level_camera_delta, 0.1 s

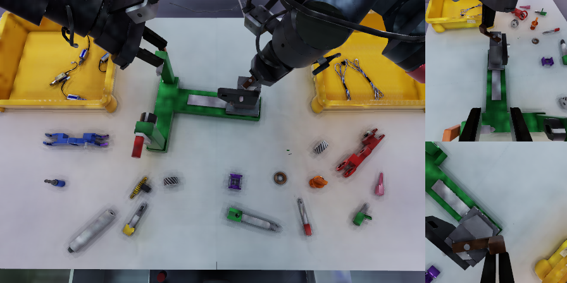R 121 450 299, -16 97 21, 79 0 62, 0. L -106 393 304, 71 69 -8, -12 0 -99, 29. Camera 602, 0 96 29, 100 0 0

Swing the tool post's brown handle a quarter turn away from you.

R496500502500500500500 L500500500500500500501
